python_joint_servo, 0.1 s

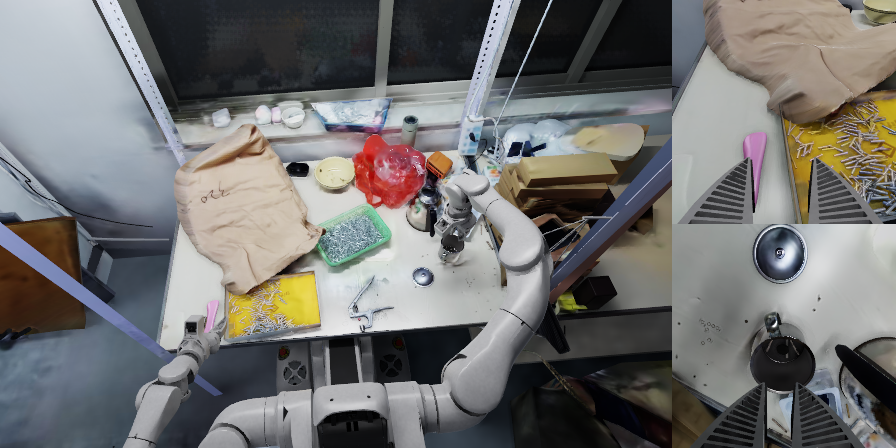R joints 28 -45 -140 -67 5 18 60, 617 -426 148, 14 -19 -97, 81 58 0, 25. L joints 154 45 -47 -140 -66 36 10, 382 411 105, 73 -4 -68, -6 -100 -1, 56. Camera -136 13 1378, 56 -1 -83, -7 -100 -3
right.servo_j([0.485, -0.789, -2.435, -1.172, 0.094, 0.307, 1.054])
right.gripper.move(0.025)
left.servo_j([2.691, 0.793, -0.828, -2.439, -1.157, 0.627, 0.182])
left.gripper.move(0.056)

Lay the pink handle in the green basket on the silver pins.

right.gripper.move(0.024)
left.servo_j([2.662, 0.864, -0.847, -2.338, -1.184, 0.670, 0.124])
left.gripper.move(0.058)
